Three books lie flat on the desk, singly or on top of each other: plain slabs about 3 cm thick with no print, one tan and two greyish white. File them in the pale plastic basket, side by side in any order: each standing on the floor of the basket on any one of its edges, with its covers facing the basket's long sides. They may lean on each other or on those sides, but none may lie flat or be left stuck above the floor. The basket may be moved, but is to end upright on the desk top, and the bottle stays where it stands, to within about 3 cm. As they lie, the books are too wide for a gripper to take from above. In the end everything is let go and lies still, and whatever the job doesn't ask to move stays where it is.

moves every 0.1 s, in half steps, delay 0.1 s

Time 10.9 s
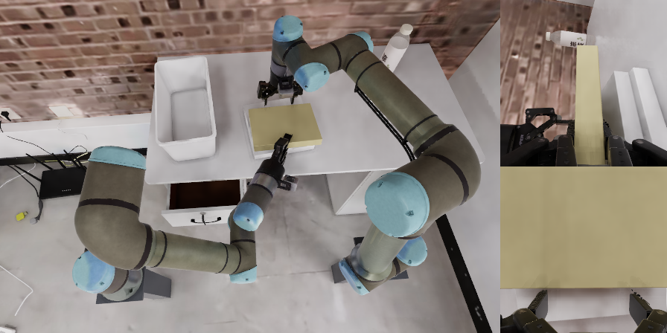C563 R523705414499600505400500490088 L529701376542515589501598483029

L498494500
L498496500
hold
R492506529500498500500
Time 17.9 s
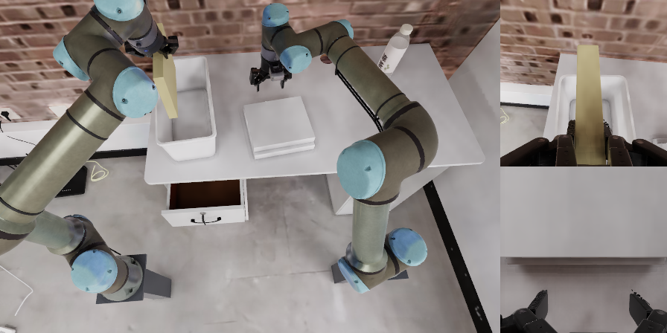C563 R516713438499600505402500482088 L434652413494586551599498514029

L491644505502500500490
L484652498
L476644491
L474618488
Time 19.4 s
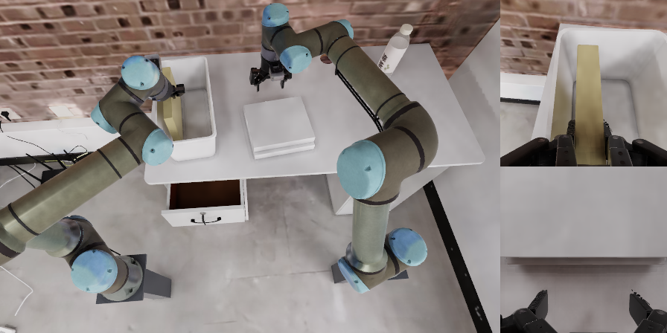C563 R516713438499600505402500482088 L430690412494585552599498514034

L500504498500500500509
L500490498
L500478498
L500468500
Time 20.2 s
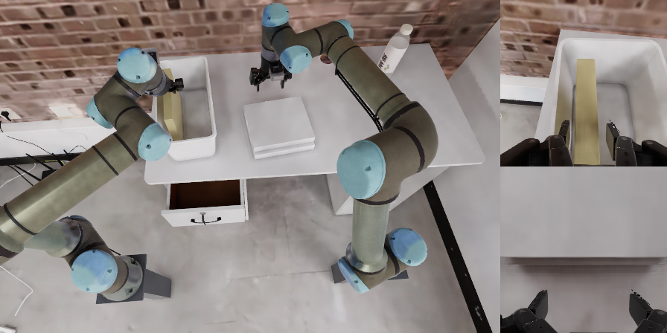C563 R516713438499600505402500482088 L430683412494585553599498514043

L500468500
L500468500
L500470500
L500470500
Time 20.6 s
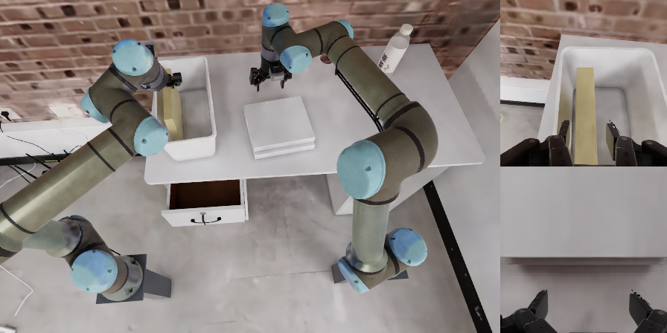C563 R516713438499600505402500482088 L430678412495585553599498514043

L500472500
L500482500
L502494500
hold
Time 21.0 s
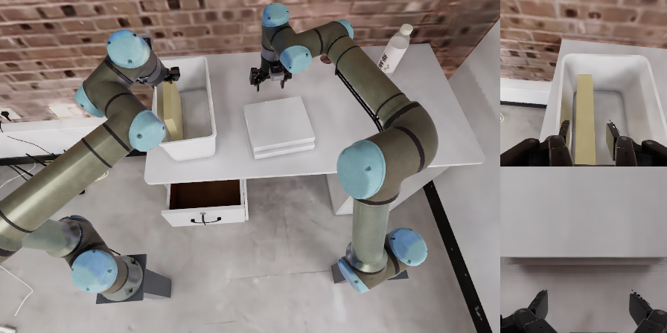C563 R516713438499600505402500482088 L429673412495585553599497514043

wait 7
L508502501500504500500
L530508498503514506500
L566518492506528511500
L599532484509542517500
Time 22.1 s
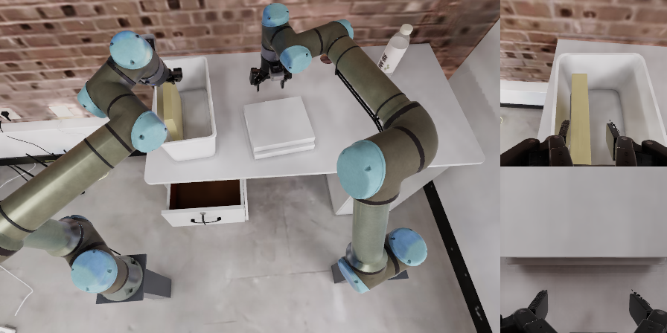C563 R516713438499600505402500482088 L435675411496584554600500507043

L629540473511554523500
L651546458516564526500
L669552441521572531500
L677556422523578533500
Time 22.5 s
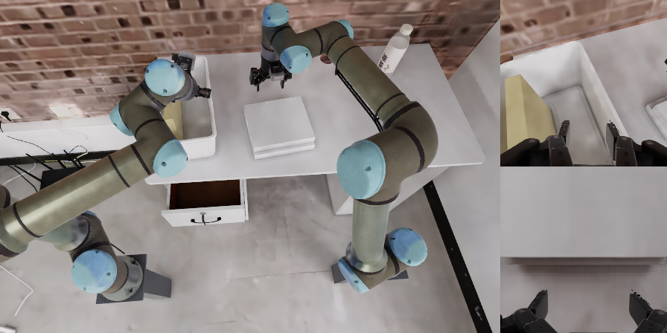C563 R516713438499600505402500482088 L461682404506579561594516470043

L680558401527580534500
L673556382529582534500
L662556365532580536500
L647552355533578536500
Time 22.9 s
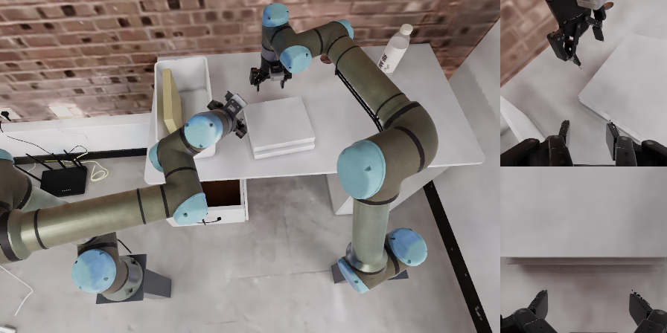C563 R516713438499600505402500482088 L492692384523570568562543435043

L628550350535572531500
L608544353534566527500
L587540360532560526500
L567532375529552522500
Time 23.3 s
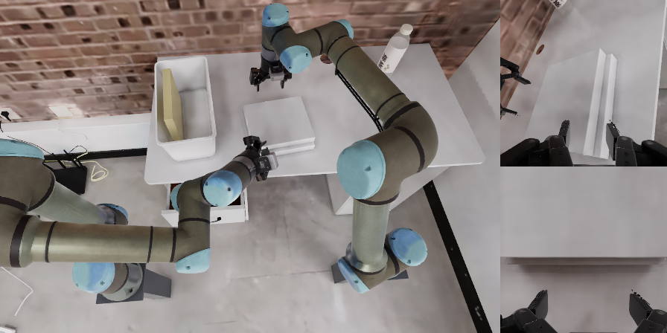C563 R516713438499600505402500482088 L512699361538562569526564428043

L547526394525542517500
L531520421520530511500
L517514451513518506500
L507508481507508503500
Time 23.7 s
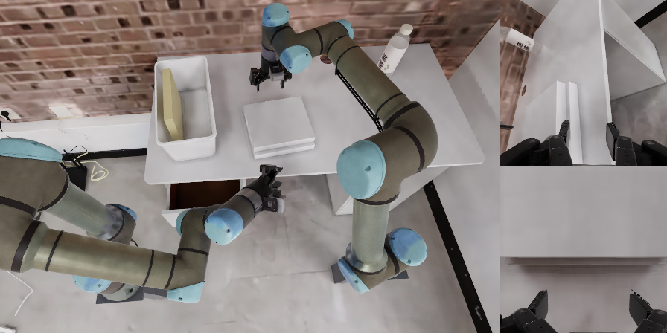C563 R516713438499600505402500482088 L520704343550556566502576435043

L501502496
hold
hold
hold
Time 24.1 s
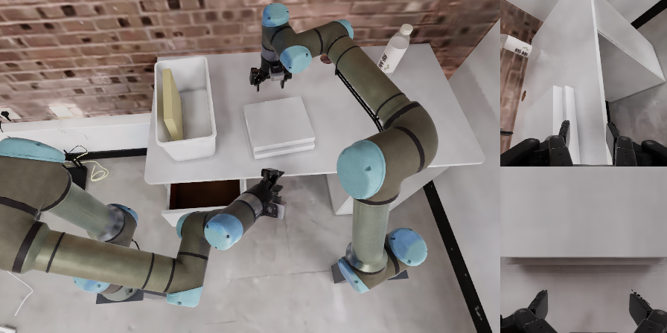C563 R516713438499600505402500482088 L521704341550555566500577436043

hold
R500506500 L502502502504500501540
R500512500 L504506501510500501540
R502522500 L506510501514500500540
R502528500 L506514501516500500532
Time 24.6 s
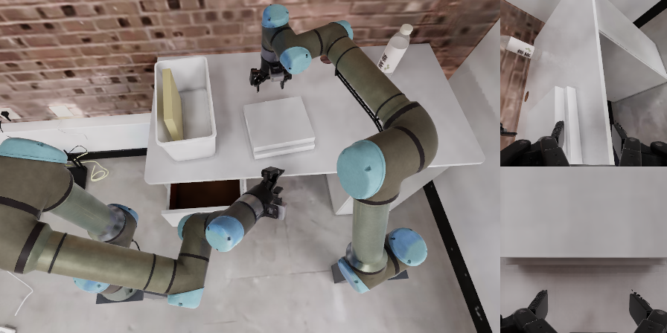C563 R516715438499600505402500482088 L522705341551552569500580440068

R500532500 L506514501516500500520
R500532502 L506516501516500502508
R500532500 L504514501514500502500
R502534500 L505514503514500502500
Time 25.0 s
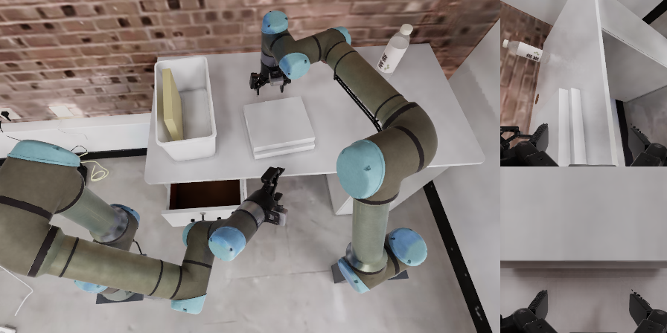C563 R516720438499600505402500482088 L523707341550546573500585447088

R502532500 L506514501514500500500
R500534500 L506514501516500500500
R500532500 L506514501516500500500
R502534500 L504512501516500502500
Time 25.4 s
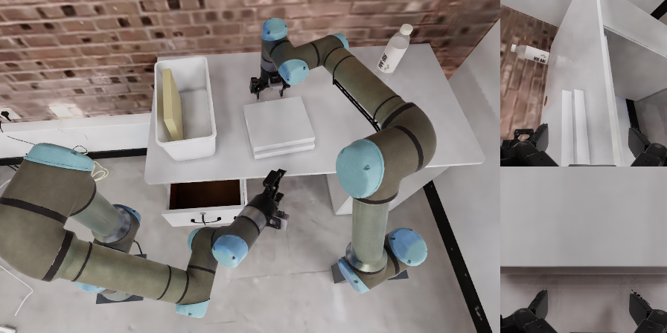C563 R516726438499600505402500482088 L524709342551538578500590456088

R503526493 L504512501514500502500
R504520489 L504512501512500502500
R505510479 L504512501512500500500
R506500473 L504512501512500500500
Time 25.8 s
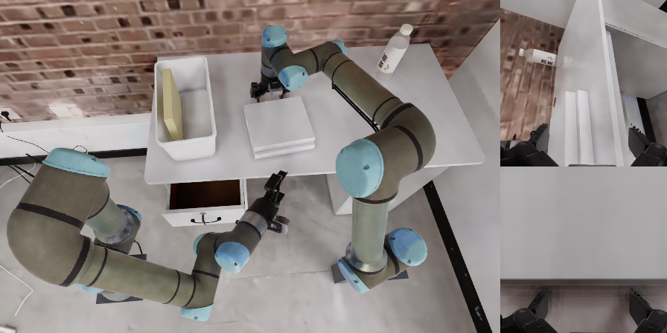C563 R517731436499600504402500482088 L525710342550531581500593464088

R508496469 L504512501512500500500
R510496470502502500500 L504512501512500500500
R510498470500504500500 L504510499512500500500
R510498468500506500500 L504508499510500501500
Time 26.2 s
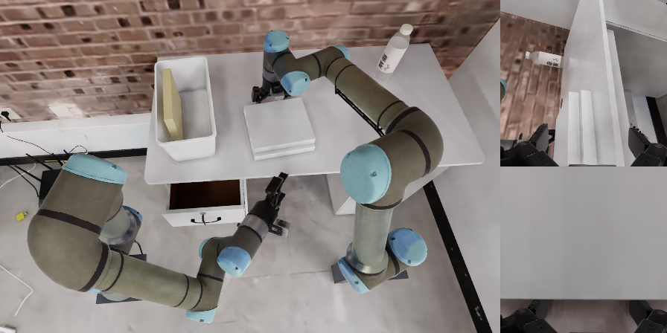C563 R518731431500600505401500483088 L526712342550525583500596471088

R510498468500506500500 L504508501510500501500
R509498466500506500500 L506508501510500501500
R511498466500506500500 L506510501510500501500
R510498468 L504508501508500501500
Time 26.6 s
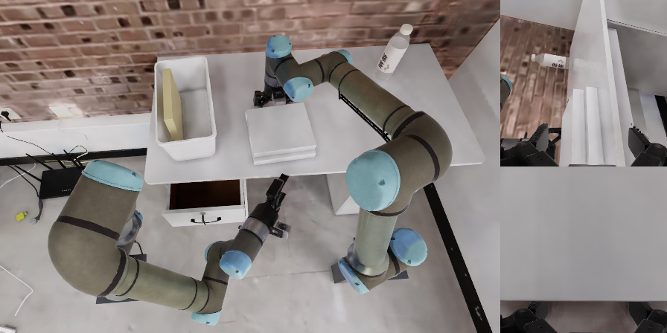C563 R520730426500600505401500487088 L527713342550520584500597477088

R510498468500506500500 L505508503508500501500
R508498471 L505506507506500501500
R508498469500506500500 L505506509506500501500
R508498469500504502500 L502504514
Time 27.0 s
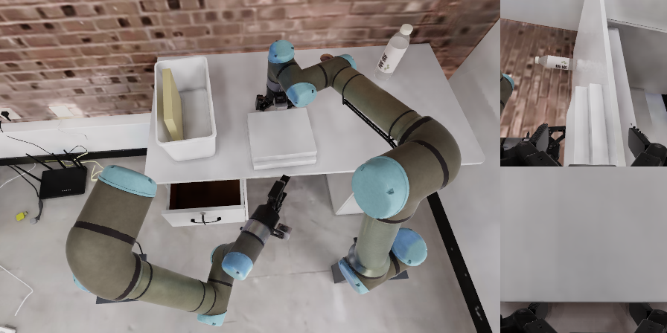C563 R522730421500600505401500490088 L527714343550516585500598481088

R508496469500506500500 L504504514
R508496469 L502504514
R505486479500504500500 L504504514
R504480487 L502504514
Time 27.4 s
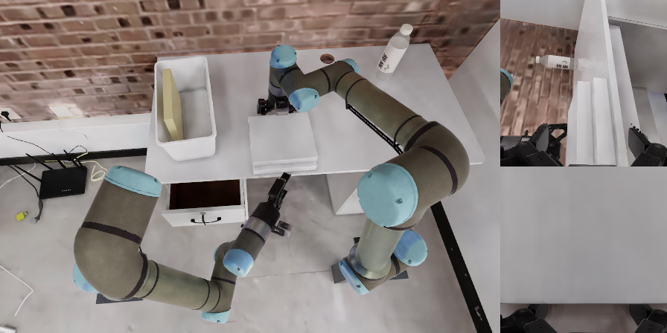C563 R523730416500600505400500492088 L528715345550516585500598482088

R502470498 L504502514
R500466502 L502502514
R500468500 L504502514
R501474494 L502504514
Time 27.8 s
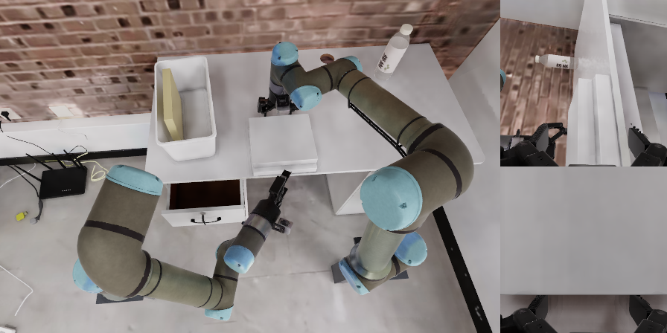C563 R523726415500600505400500493088 L528715348550516585500598482088

R501484482 L504504514
R502490473 L502502514
R504496469 L504502514
R506498469500502500500 L502502514
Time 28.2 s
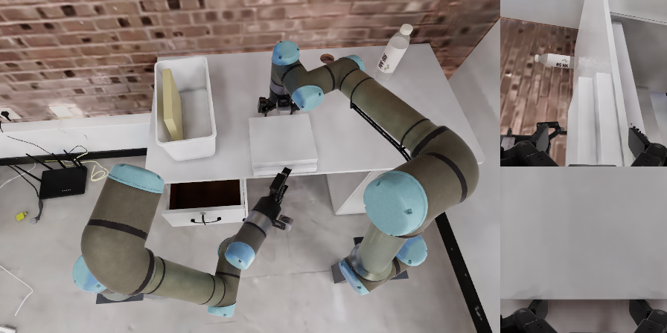C563 R524723411500600505400500493088 L529715350550516585500598482088

R505498467500504500500 L501504508
R505498467500506500500 L501502504
R506498469
R506498471500506500500
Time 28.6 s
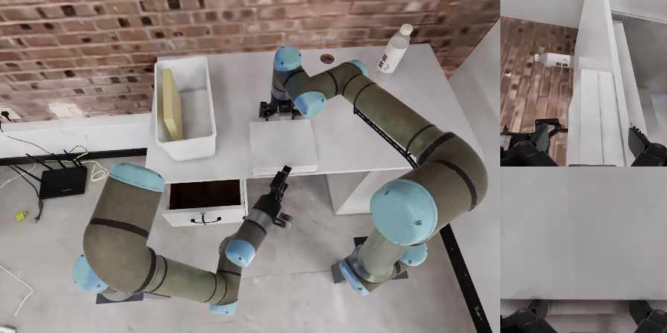C563 R524723407500600505400500495088 L529715351550516585500598482088

R505498479
R503498481
R503498481
R503498479500502500500
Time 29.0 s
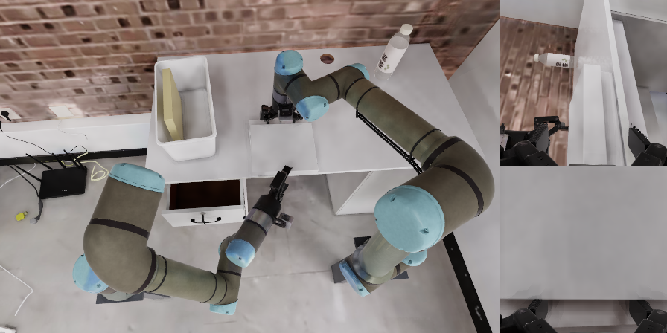C563 R525723402500600505400500497088 L529715351550516585500598482088

R502498486
R502500488
R502500486500502500500
R502500484
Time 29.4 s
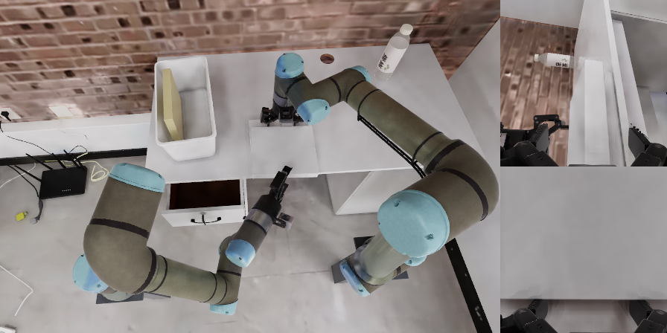C563 R526723400500600505400500499088 L529715351550516585500598482088

R500498486
R500498488
R500498488
R502498488
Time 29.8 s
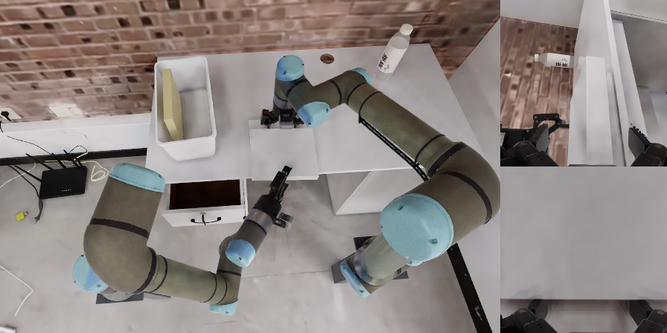C563 R526723398500600505400500499088 L529715351550516585500598482088

R501498490
R501498490
R501500490
R501500490500502500500
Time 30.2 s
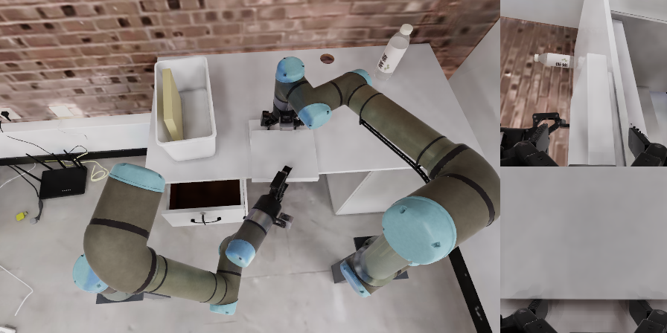C563 R526723397500600505400500499088 L529715351550516585500598482088

R501500492
R501498492
R501498494
R501498494
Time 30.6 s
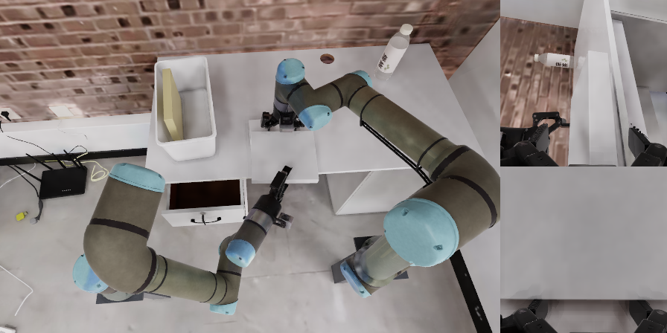C563 R526723396500600505400500500088 L529715351550516585500598482088

R501500494
R501500492
R499500492
R499498492
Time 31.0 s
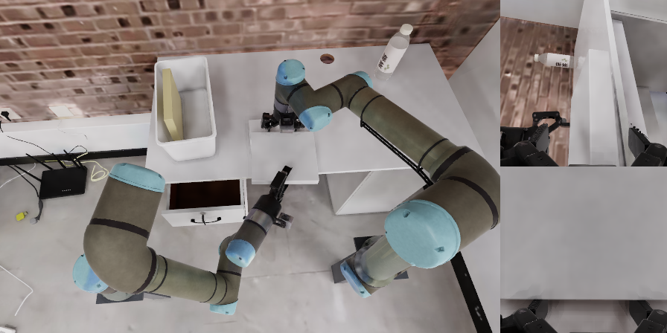C563 R526723395500600505400500500088 L529715351550516585500598482088

R501498492
R501498492
R501500494
R500500498
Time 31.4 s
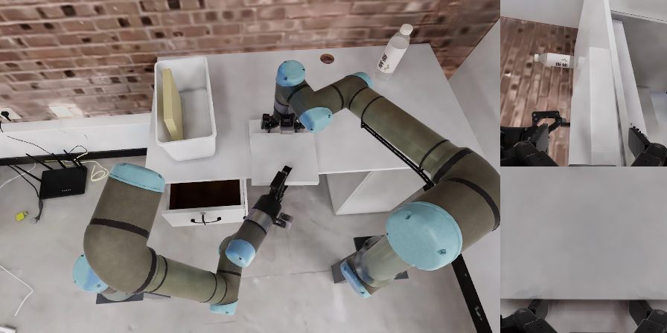C563 R526723394500600505400500500088 L529715351550516585500598482088

hold
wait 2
R501490504 L500498500502500500460
R499484510 L500496500502500500460
R500482512 L500494500502500500460
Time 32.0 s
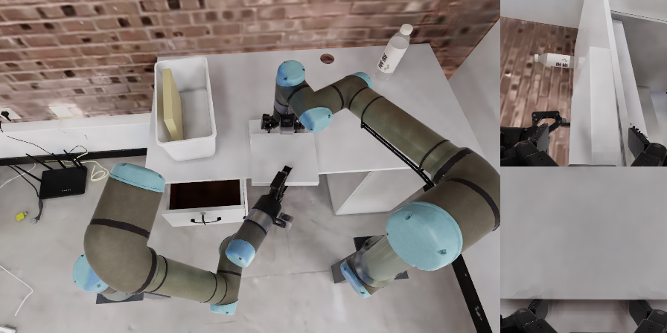C563 R526723394500600505400500500088 L529715351550515585500598482079

R500480512 L500488500500500500460
R501474510 L500480500500500500460
R501468510 L500472500500500498460
R501468506 L500468500500500498468
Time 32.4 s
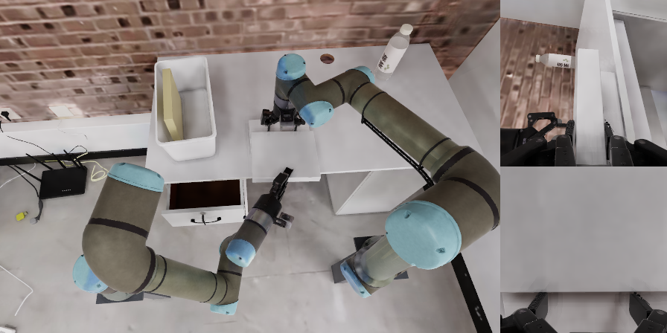C563 R526718396500600505400500500088 L529713351550515585499599483030

R500468502 L498464500500500498470
R500466502 L498462500500500500471
R500476502 L498474500500500498471
R500488502 L500486500
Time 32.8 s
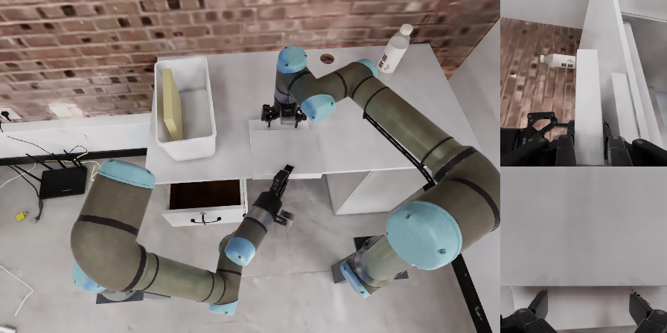C563 R526713396500600505400500500088 L529708351550515585499599483029

L500496500
hold
hold
hold
